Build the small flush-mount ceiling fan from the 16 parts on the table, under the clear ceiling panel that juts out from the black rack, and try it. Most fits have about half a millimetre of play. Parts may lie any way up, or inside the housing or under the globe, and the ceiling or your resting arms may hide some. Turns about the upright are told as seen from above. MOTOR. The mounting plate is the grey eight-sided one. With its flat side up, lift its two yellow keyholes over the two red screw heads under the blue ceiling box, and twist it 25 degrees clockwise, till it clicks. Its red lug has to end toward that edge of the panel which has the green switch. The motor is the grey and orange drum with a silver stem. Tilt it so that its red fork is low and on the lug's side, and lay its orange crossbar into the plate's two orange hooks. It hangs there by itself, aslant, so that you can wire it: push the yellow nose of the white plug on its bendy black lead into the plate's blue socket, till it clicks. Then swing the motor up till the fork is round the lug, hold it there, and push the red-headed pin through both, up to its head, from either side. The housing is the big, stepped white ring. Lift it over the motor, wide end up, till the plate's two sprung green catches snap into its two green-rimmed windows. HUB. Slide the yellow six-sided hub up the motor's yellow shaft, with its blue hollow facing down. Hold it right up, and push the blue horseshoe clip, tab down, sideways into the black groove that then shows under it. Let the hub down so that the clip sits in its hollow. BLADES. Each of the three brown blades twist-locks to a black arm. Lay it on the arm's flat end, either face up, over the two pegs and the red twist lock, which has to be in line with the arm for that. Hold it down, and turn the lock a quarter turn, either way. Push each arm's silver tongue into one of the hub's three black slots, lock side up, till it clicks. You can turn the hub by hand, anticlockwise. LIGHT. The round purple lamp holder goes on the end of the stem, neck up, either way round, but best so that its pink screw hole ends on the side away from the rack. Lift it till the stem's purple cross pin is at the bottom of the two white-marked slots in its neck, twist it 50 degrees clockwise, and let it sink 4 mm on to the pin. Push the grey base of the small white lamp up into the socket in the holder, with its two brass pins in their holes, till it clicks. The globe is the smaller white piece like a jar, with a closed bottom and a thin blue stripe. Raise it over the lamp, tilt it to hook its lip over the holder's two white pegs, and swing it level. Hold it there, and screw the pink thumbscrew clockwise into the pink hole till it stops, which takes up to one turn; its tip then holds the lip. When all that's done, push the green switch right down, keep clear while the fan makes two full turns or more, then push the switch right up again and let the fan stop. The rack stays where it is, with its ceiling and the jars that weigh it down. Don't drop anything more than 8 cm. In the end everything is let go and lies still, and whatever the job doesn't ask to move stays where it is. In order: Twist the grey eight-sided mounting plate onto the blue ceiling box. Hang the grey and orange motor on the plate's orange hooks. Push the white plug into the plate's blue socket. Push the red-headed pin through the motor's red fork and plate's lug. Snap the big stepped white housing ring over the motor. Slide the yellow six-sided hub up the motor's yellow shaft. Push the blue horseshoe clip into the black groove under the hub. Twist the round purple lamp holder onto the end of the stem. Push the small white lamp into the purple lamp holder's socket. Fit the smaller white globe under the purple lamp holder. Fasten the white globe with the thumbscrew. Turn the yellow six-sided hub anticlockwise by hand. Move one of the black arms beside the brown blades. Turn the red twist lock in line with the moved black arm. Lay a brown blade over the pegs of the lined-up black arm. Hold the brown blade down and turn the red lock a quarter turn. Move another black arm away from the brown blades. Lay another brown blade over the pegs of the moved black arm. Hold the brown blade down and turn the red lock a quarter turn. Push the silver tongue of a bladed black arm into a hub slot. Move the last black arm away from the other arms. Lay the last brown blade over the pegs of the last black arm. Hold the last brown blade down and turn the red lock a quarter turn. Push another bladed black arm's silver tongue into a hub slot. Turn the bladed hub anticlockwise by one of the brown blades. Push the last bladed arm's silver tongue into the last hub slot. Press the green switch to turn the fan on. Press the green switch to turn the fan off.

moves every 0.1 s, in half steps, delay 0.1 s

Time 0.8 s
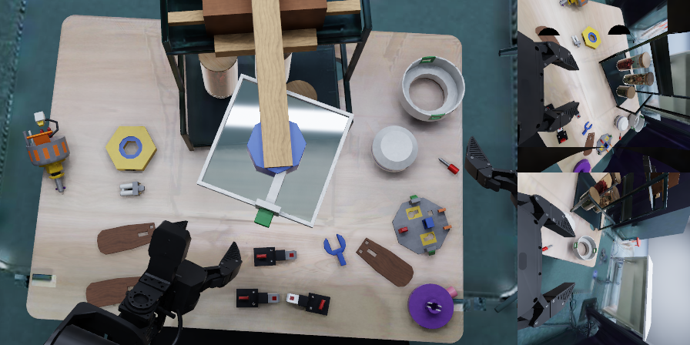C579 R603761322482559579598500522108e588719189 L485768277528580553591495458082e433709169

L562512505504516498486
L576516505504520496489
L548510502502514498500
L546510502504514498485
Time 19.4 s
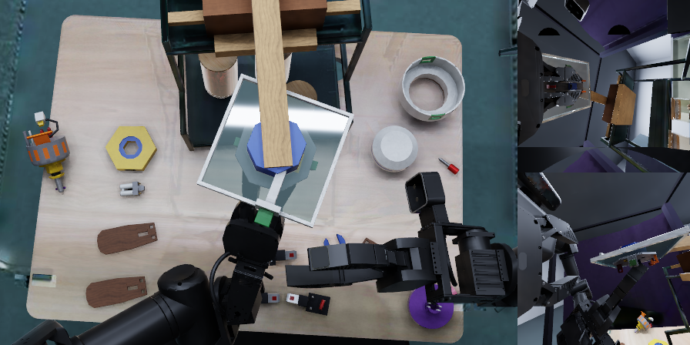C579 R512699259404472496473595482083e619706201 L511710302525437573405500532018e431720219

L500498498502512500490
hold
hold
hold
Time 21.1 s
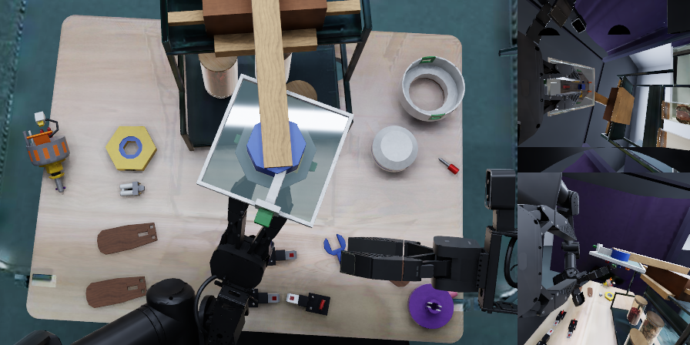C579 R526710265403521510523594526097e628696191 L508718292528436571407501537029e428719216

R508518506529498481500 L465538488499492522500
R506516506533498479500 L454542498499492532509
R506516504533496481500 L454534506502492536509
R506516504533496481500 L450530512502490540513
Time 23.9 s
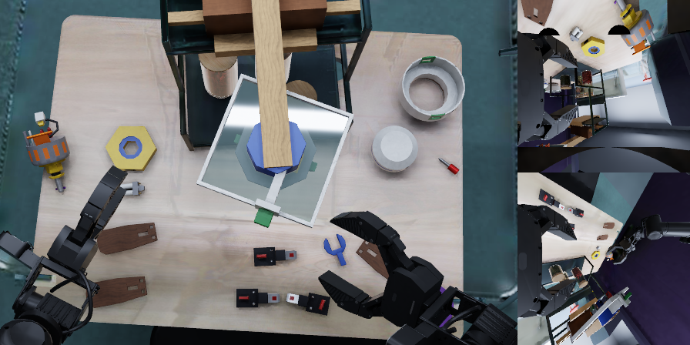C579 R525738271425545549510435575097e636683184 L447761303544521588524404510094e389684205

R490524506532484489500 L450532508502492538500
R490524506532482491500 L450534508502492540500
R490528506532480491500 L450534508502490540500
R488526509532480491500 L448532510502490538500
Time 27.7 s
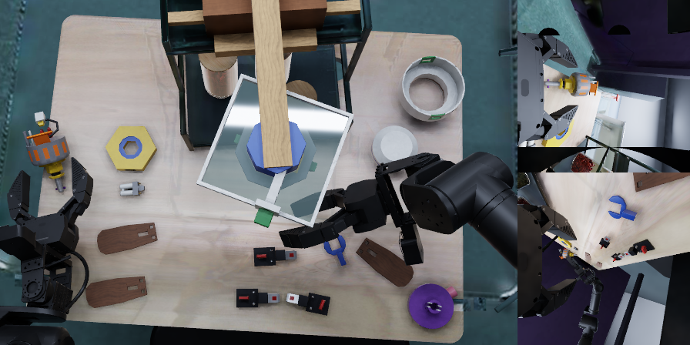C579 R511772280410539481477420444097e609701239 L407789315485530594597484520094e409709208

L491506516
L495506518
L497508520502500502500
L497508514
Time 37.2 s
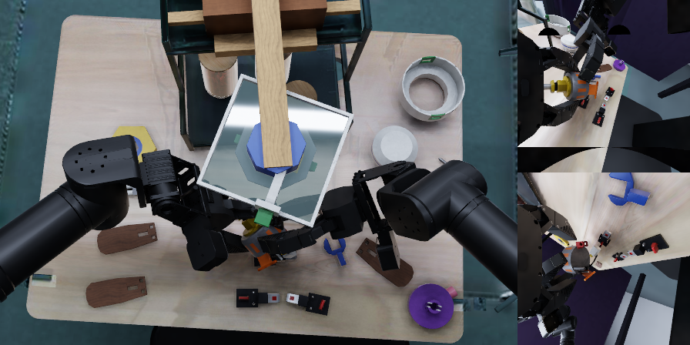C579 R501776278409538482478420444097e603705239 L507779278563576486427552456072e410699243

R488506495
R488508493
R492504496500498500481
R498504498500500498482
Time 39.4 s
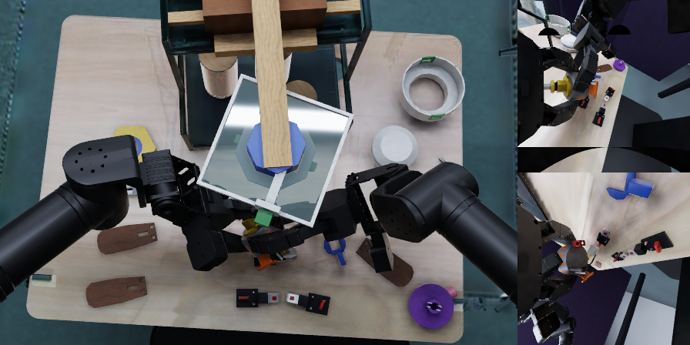C579 R499777277409537481478420444072e601706240 L507779278563576486427552456072e410699243

L500500500500500500496
L500500500500500500491
L500500500500500500491
hold
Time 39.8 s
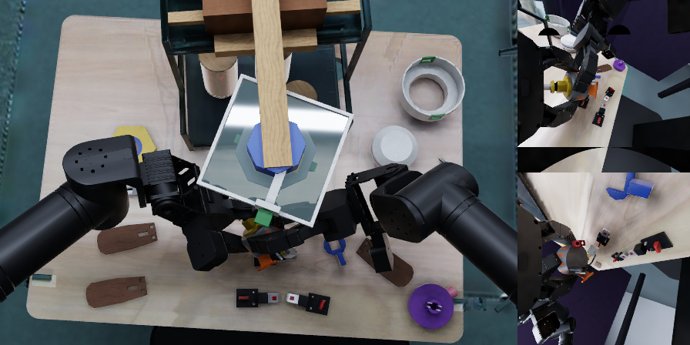C579 R499777277409538481478420444072e601706240 L507779278563576486427552457073e410699243

hold
hold
hold
L500500500500500500512
L500500500500500500512
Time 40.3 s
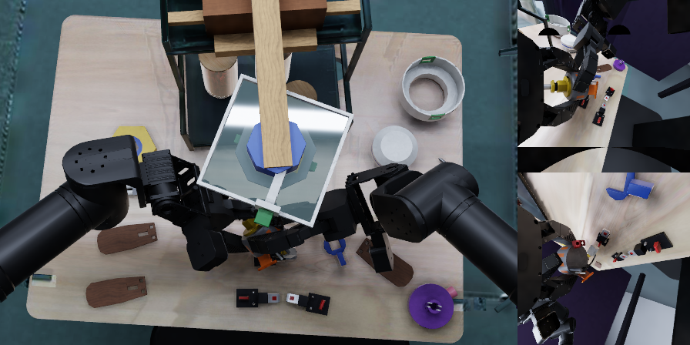C579 R499777277409538481478420444072e601706240 L507779278563576486427552456073e410699243

L500500500500500500509
hold
hold
hold
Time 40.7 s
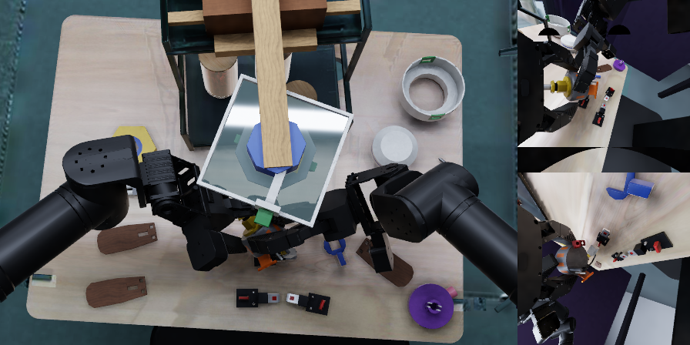C579 R499777277409538481478420444072e601706240 L507778278563576486427552456083e409698243

hold
L484482503
L470464507
L457454514
L458452512
L472472507
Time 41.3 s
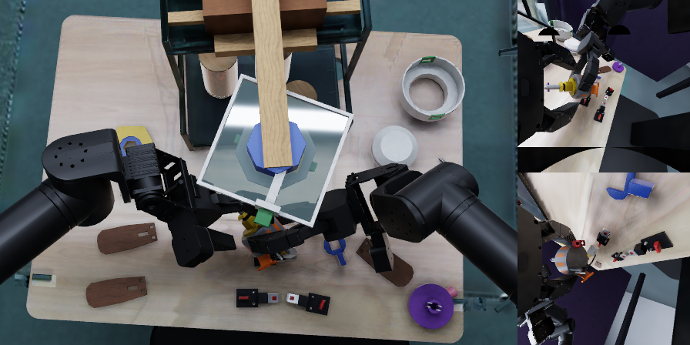C579 R499777277409538481478420444072e601706240 L502771279563576486427552456083e406695243

L490490504
hold
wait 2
R524486509488506509490 L498496500486492499500
R551474516479512517490 L496490502472484497500
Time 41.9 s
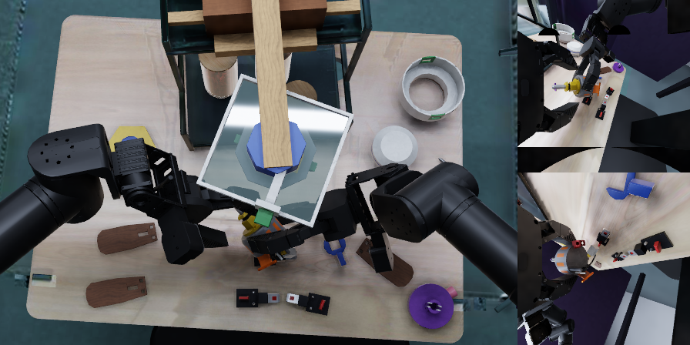C579 R499776277409536481480419445072e601705240 L500768279564576485428552455083e404693242

R551490518482510509490 L494498506480488499500
R549488516480512509490 L494498506478488499500
R553470516475514517490 L496492502470484495500
R565470519471520517490 L494492506466480498500
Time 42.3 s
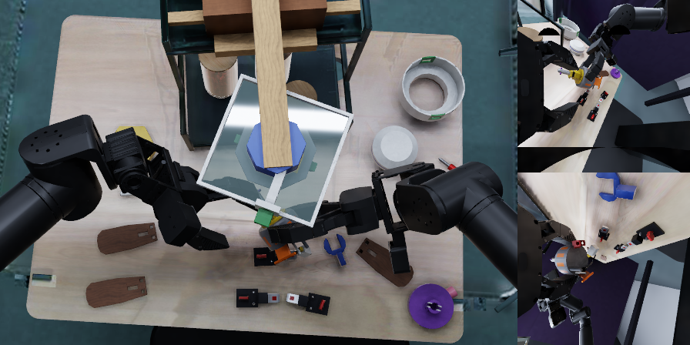C579 R508771280404523484486410459072e604704239 L499766280568570478434544439083e405694243

R561474515471520515490 L492492504466480498500
R551470512471520517490 L494490504466480498500
R547470512471522517490 L494490504464478498500
R538472510471522515490 L496488504464478496500
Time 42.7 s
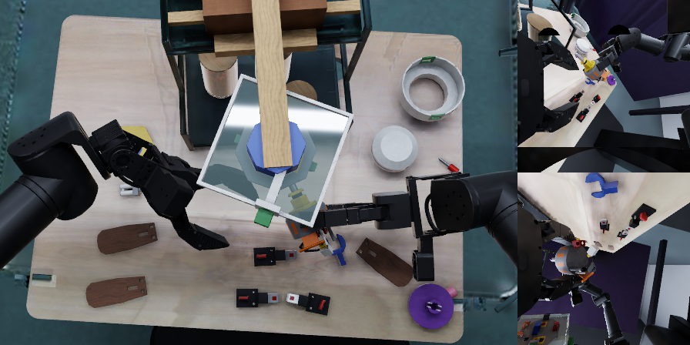C579 R519763284400507494494402480072e608704236 L499762281573562472445529421083e405694243

R532474509471522515490 L494488502466480496500
R522474509473524513490 L494486504466480498500
R516476507473524513490 L494484504466480498500
R510472506471522513490 L494484504466480498500
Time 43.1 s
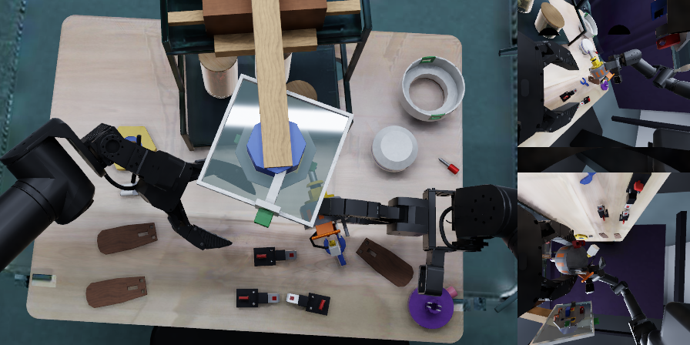C579 R524757286401497511503400500072e612704230 L499758282580551468459509409083e405695242

R506474508471522513490 L496482504466480498500
R505472512473524513490 L496482502466480498500
R499476512471524513490 L494480502466480496500e491502480
R493474512471524513490 L496480502466480496500e489502478
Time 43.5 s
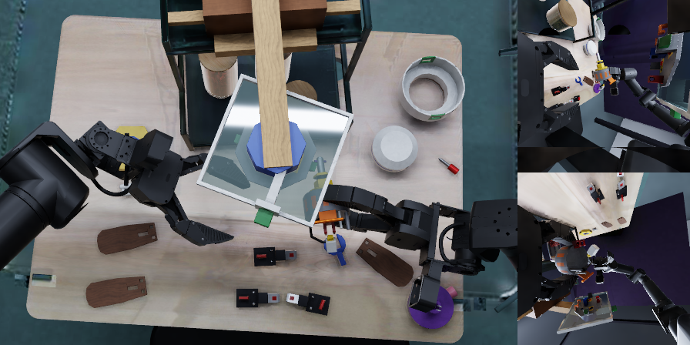C579 R525751290405492529514403519072e614706222 L498754283586541469472486405083e403694240

R487474513470522511490 L498480504466478498500
R485474513470522511490 L498480504466478498500
R483472515470522511490 L496478502466480498500
R477472515470522511490 L498480502466480498500
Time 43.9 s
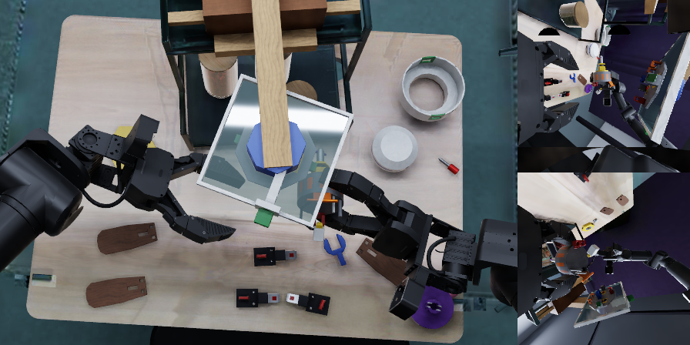C579 R522746295412492547526410535072e615708211 L498749284592531474486463408083e401693237

R473470517470522511490 L498480502468480497500
R463468522470522511490 L498482500466480498500
R457466526470520511490 L498482502466480498500
R457466526472518511490 L500484500470484497500
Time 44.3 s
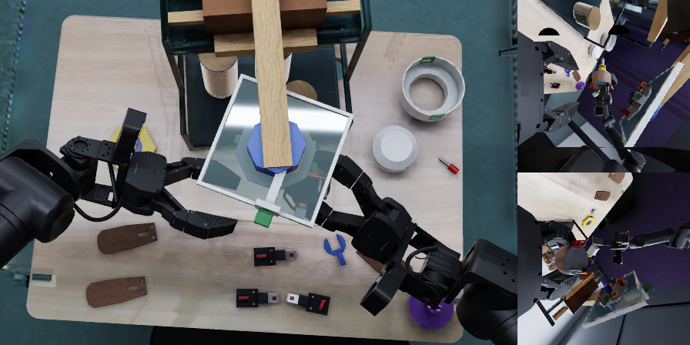C579 R517741301422499562539421548072e613710200 L498744285596522482498442419083e398691234

R463470522478514509490e463518468 L500488500476486499500
R467476517484510509490 L500492500480488501500
R477482513488508507490 L498494498486492501500
R484480507492504504490 L498498498494498500500
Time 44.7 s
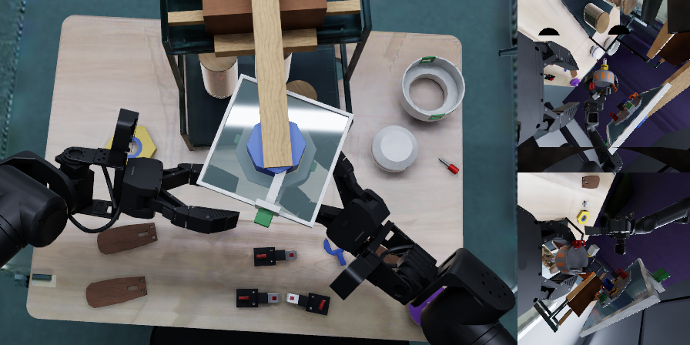C579 R511736306428505570548431554072e607713194 L499741286598519488505429429083e396689232

R488478503496502502490 Le502506494
R490480502496502502490 Le502508494
R490482502
R490484500
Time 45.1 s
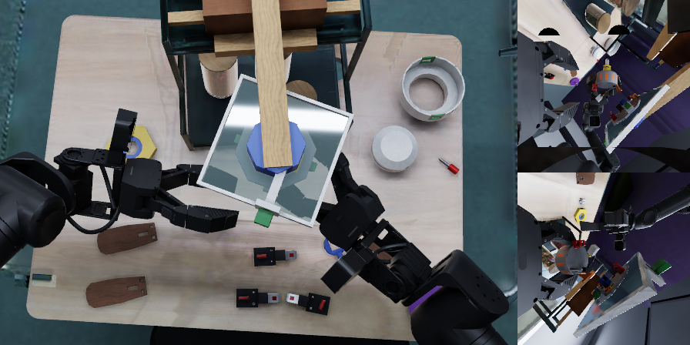C579 R509733307430507571550434556072e605714193 L498740286598519488505428430083e396689231

R492486500498500502490
R492488502 L500504498
R492486500498502502490
R494488500
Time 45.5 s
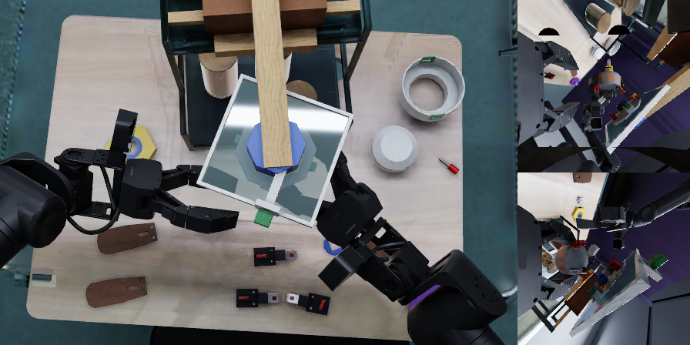C579 R508731308431508572551435556072e604714193 L498741286598518488505428430083e396689231

R492490496
R496498498
R496498498
R496498498
R496498498
R496498498
R496498498
R498498498
hold
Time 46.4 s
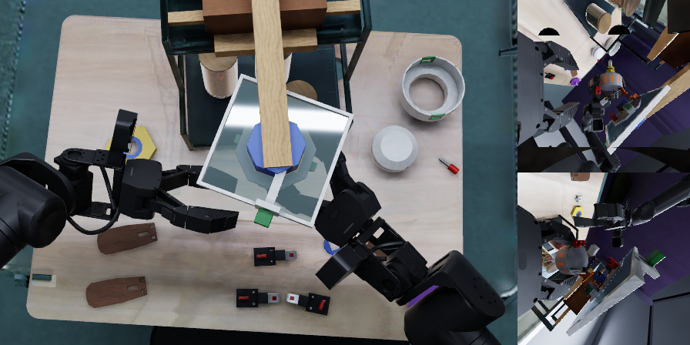C579 R508730308431508572552436556072e603714192 L498741286597519488505428431083e396689231

hold
R498494498
R498488496498498500490
R500488498
R502488498
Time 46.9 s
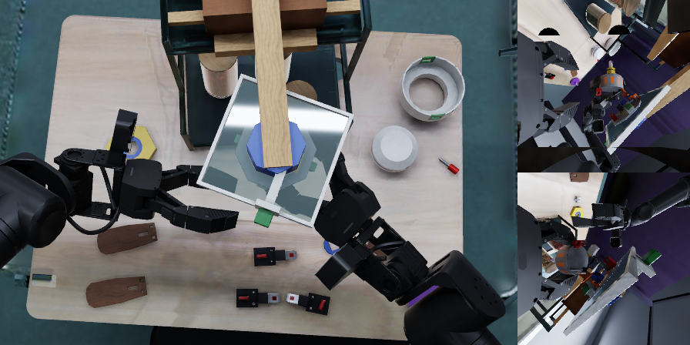C579 R507729308430508571551436557072e604714192 L498741286597519488505428431083e396689231

R502488498498498498490
R500488498
R502486500
R502486498
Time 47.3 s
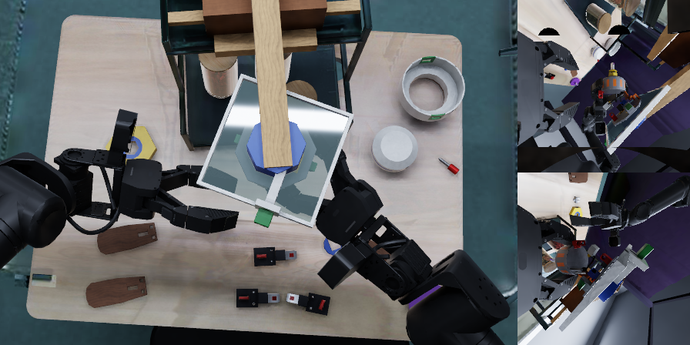C579 R507727308430509571550436558072e604714192 L498741286597519488505428431083e396689231

R502488498
R502490498
R502488498498500500490
R502490504
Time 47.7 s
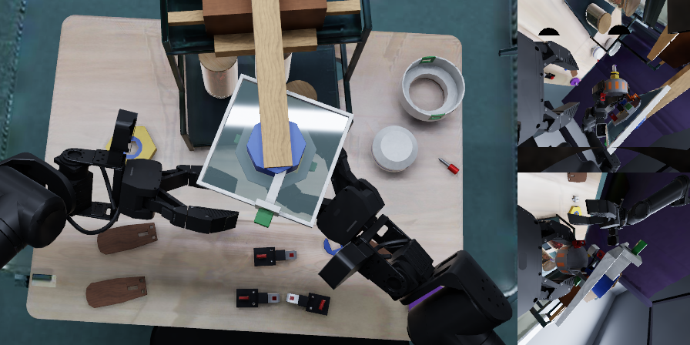C579 R507724307430509571550436558072e605714192 L498741286597519488505428431083e396689231

R502494508
R505498512
R507500514502500498490
R507500514
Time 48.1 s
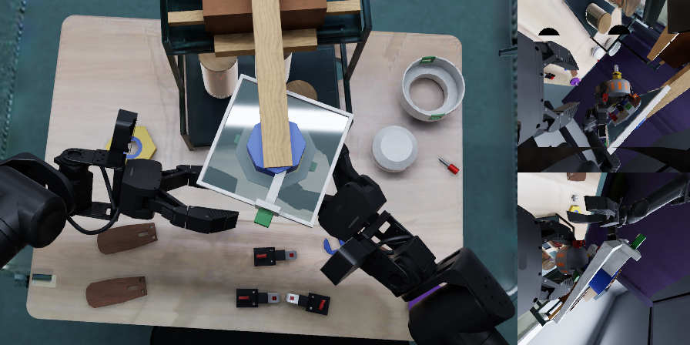C579 R508723309430510570550436559072e605714193 L498741286597519488505428431083e396689231

R507500514
R504500508
R502500504
hold
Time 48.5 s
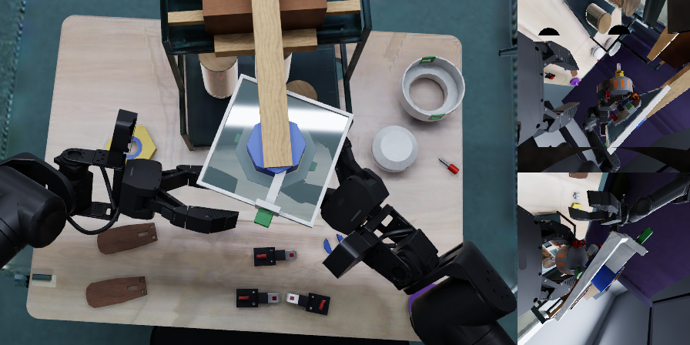C579 R509723311430510571550435558072e605714194 L498741286597519488505428431083e396689231

hold
R502504500502500500490
R502508502
R502510502
R502510502502500498490
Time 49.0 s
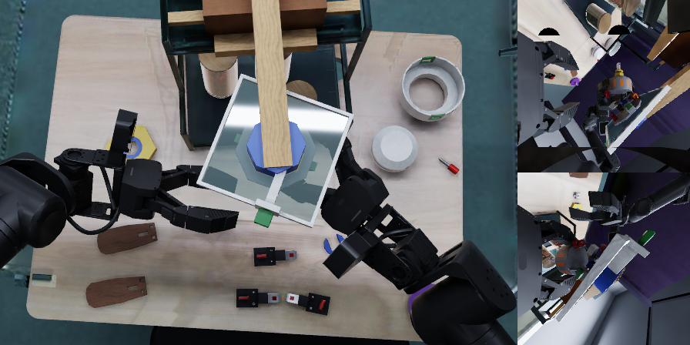C579 R509724311430509570550435558072e605714194 L498741286597519488505428431083e396689231

R502508502
R500504500
R500504500
hold
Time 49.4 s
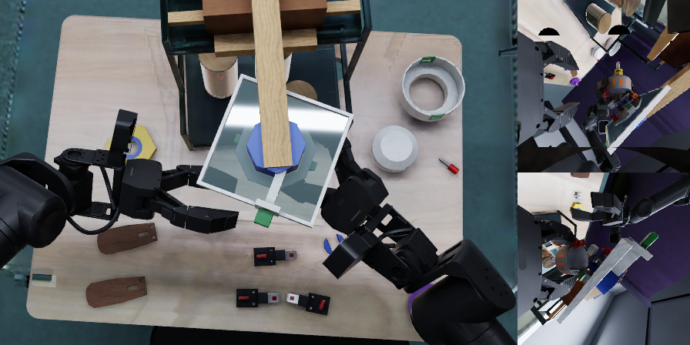C579 R509724311430508570549434557072e605714195 L498741286597519488505428431083e395689231

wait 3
R502502500500500500514 L502492498510488500494
L504486496520474501494
R502502500500500500514 L503482484522470501493
R502504500500500500507 L507480482522472501500
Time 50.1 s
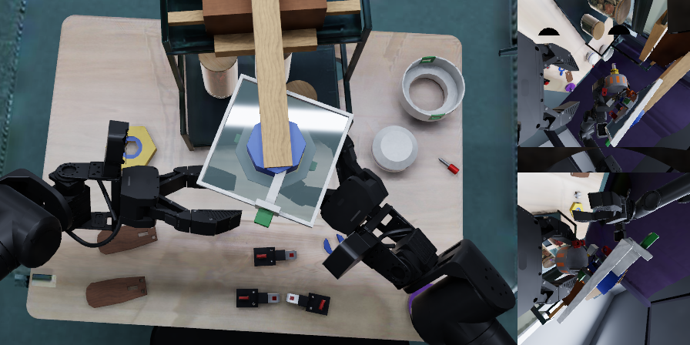C579 R509724311430508571549434557082e605714194 L499739287598520502515436425079e392686226

R521500479 L507480484522472501495
R542498458 L505480484522472501500
R534502464 L503488484512484499500
R536502462 L505490484512486499500
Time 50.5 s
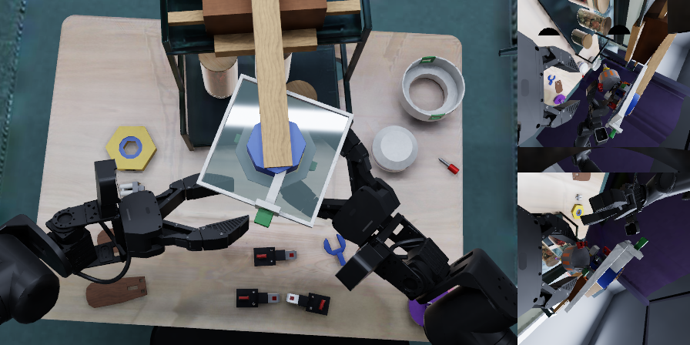C579 R513724307430508571549434556086e609711191 L499736285595519525531448420074e388681219

R544496454 L504486494518476501500
R536502462 L505490486512484499500
R530514463494498500500 L505490484512482499494
R532518455490496504500 L504482494520474501494
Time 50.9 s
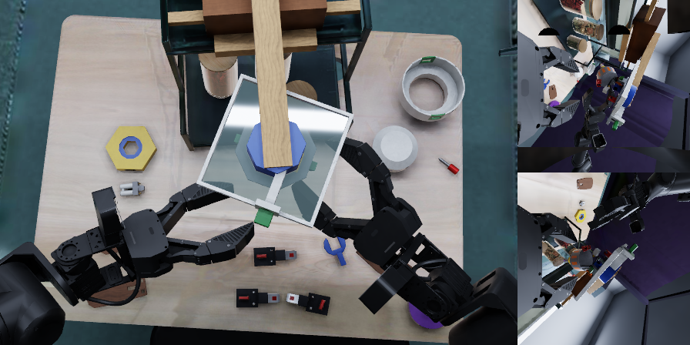C579 R520723300429508570549434557086e616706185 L500734284590516539543458420073e387681216

R515542467478492511500 L507480484520472499492
R491556486471488517500 L505482486520470499495
R480556503469486519500 L507482486522470499494
R476548509469486519500 L507482488522470499500
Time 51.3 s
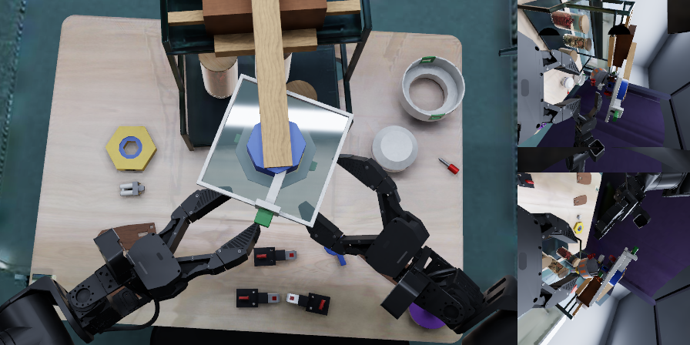C579 R522731295424512564551449570086e618704185 L500730283580509560560472425065e389685210

R473542513469486519500 L502484490520470499495
R469540513469484519500 L502484490520470501500e534544444
R465538514469484521500 L502484492522470501495e541548440
R461538516471486521500 L498486496522468501500
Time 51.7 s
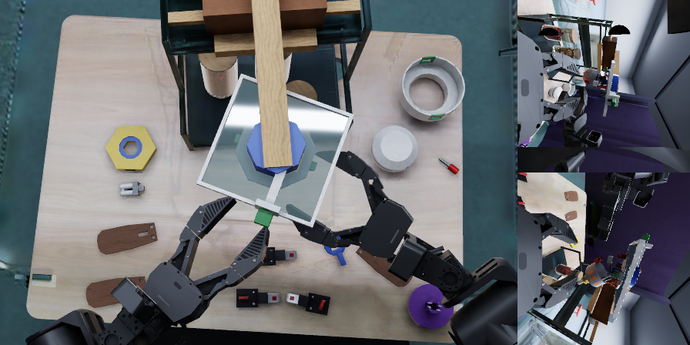C579 R516740296416513552548474584086e613709192 L502726281565498576575485435060e395693201

R457536514471486521500 L498486496522468501495
R456534512469486521500 L500484494522470501500
R474520509483492513500 L500492498512482499500
R490508504494498502500 L498492498512482499500
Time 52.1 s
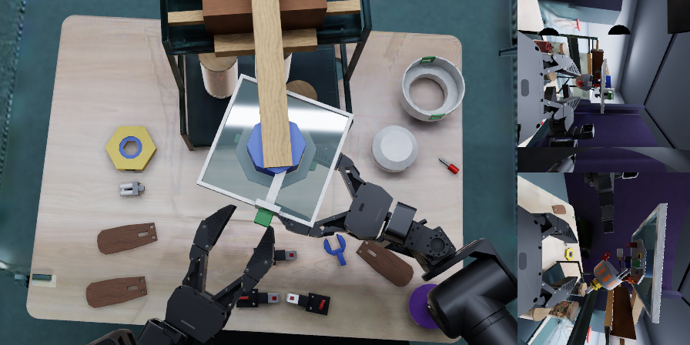C579 R508746299410510541541498591086e607714199 L502723279549486586587495450055e405702192

L498482496522474501500
L506486508514480499500
L507494524504492500500
L505490528
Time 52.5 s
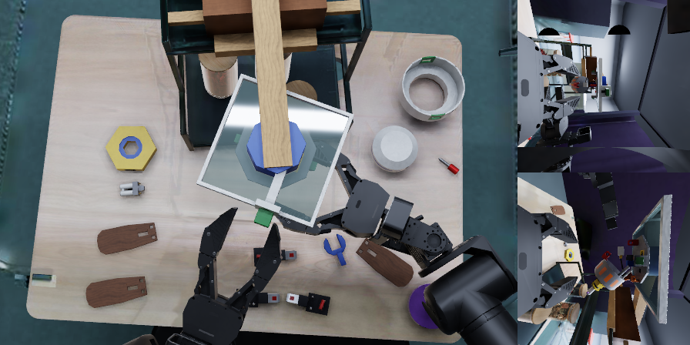C579 R508747299409510541541500591086e606714200 L503721280537478590592499462055e413707187

L507488522502498498500
L507488518
L505492514502498500500
L505494512
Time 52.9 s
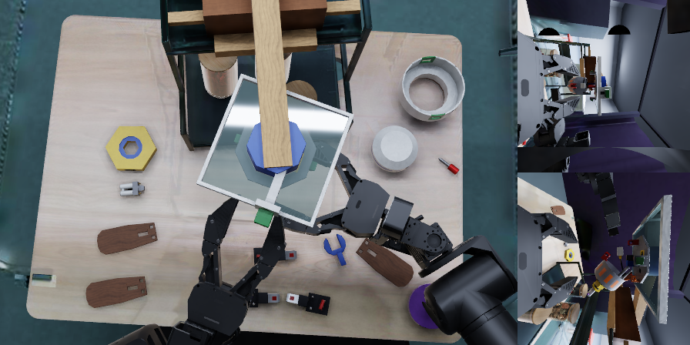C579 R508747299409510541541500591086e606714200 L504720284536477590593500463055e414709189

L504492510
L503490512
L503492512502498498500
L502492508e512506497
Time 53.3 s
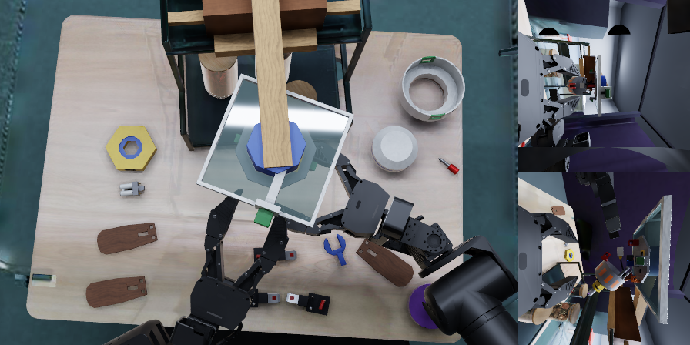C579 R508747299409510541541500591086e606714200 L505719286536477590593500463055e415710189

L500496504
hold
hold
hold
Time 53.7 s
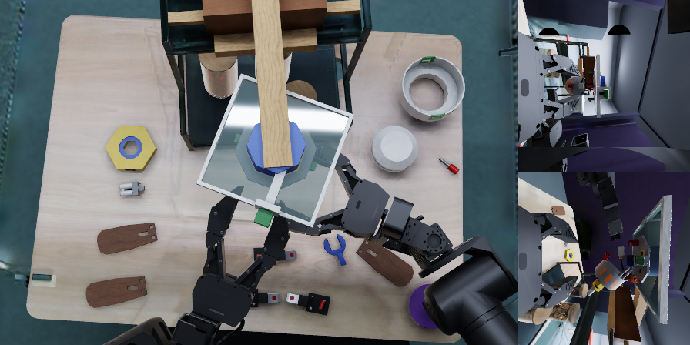C579 R508747299409510541541500591086e606714200 L505718287535476590593500464055e417711189

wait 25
L505498514504488498483
L509498524506478498483
L511500524506480498486
L509500520504490500494
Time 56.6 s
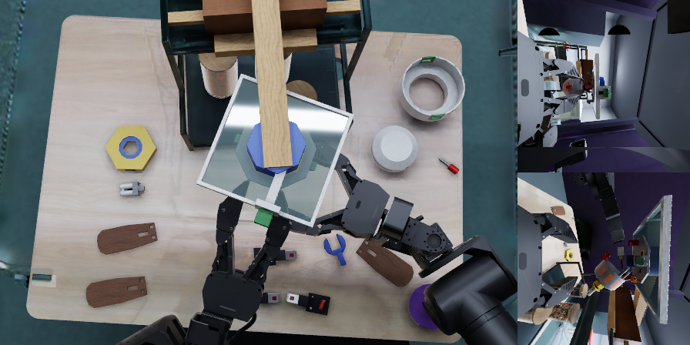C579 R508747299409510541541500591086e606714200 L506717289526472593596500473041e422714188

L507500518
L505498514500498500500
L503500512
L505498512500498500495
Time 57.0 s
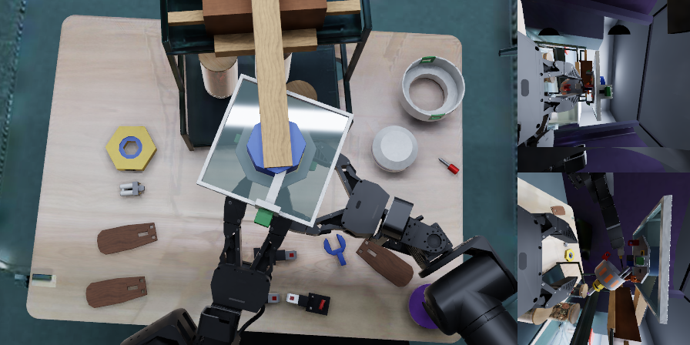C579 R508747299409510541541500591086e606714200 L507717292523471593597500476037e426716189

L505496512500498500495
L505498512
L503496512
L502498508500500500484
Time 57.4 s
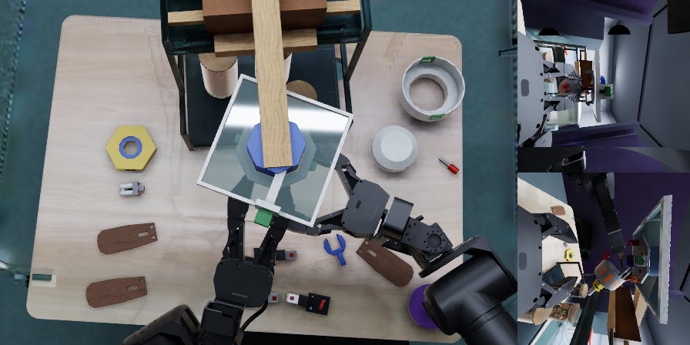C579 R508747299409510541541500591086e606714200 L507717294522472593597499476033e427716190

L500498504500500500484
L500498502502500500487
L500498502502500500495
hold
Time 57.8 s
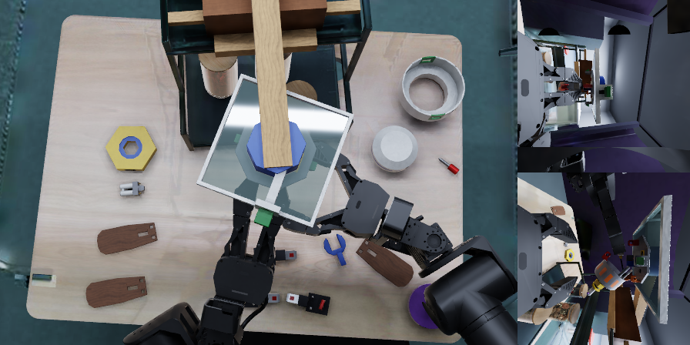C579 R508747299409510541541500591086e606714200 L507716295523471593597499476018e427717190

hold
hold
L500500502500500500482
L500500500500500500482
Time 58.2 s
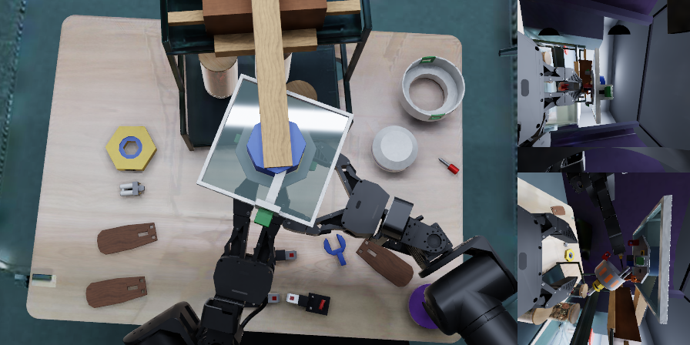C579 R508747299409510541541500591086e606714200 L507716295523471593597499476018e427717190

L500500500500500500484
L500500500500500500484
L500500500500500500484
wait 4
L502494498496514502490
L504488496490528504490
L500488496494520502490
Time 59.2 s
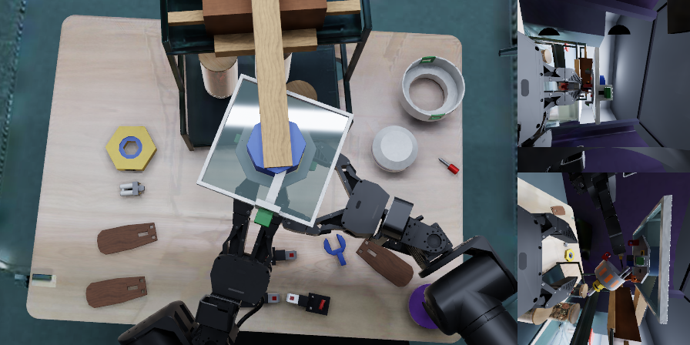C579 R508747299409510541541500591086e606714200 L508716295529474592595499470017e424716191

L500490496
L502496498
hold
hold
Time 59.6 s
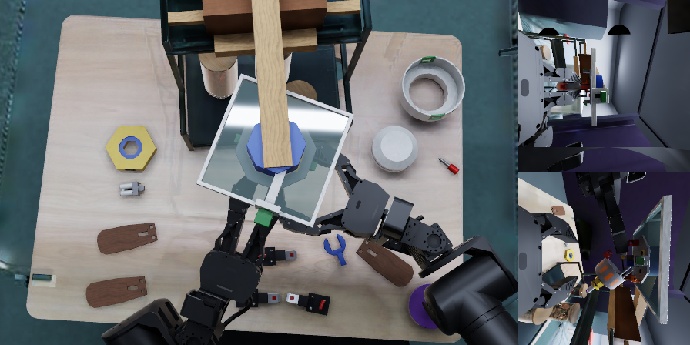C579 R508747299409510541541500591086e606714200 L508715294534475591593499464016e419713192

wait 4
L500496496496500502490
L500490494490500504490
L500478496494500502490
L498472498
L498484502
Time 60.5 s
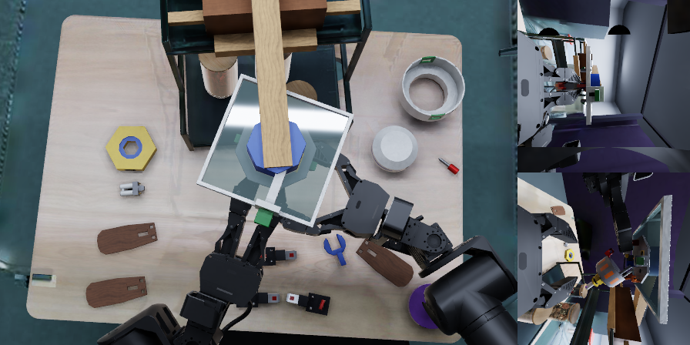C579 R508747299409510541541500591086e606714200 L508712294535480591593500464016e416711191

L496494502
hold
hold
hold
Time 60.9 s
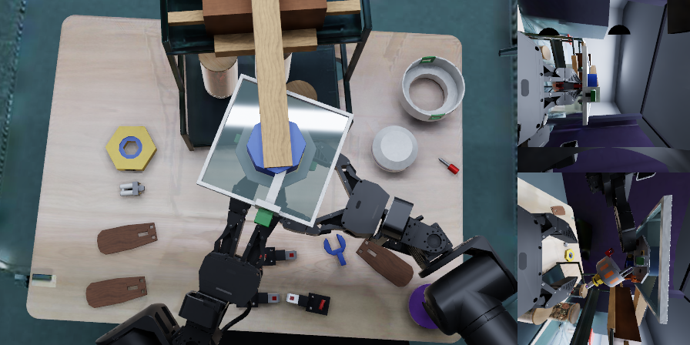C579 R508747299409510541541500591086e606714200 L508711294535479591593500464016e416711191

hold
L500498504
L502498508
L502498510
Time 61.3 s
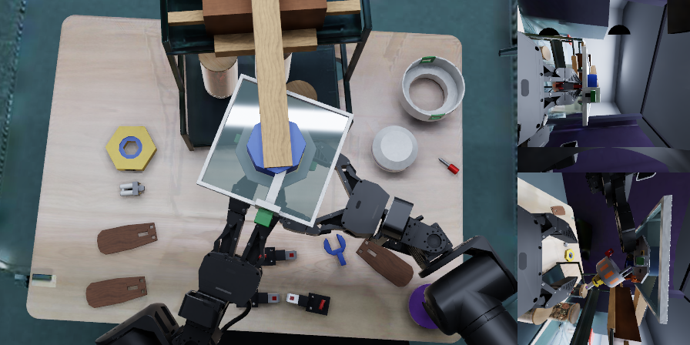C579 R508747299409510541541500591086e606714200 L508711294535479591593500464016e416711191

L505498512
L505500512
L503502512
L502502510
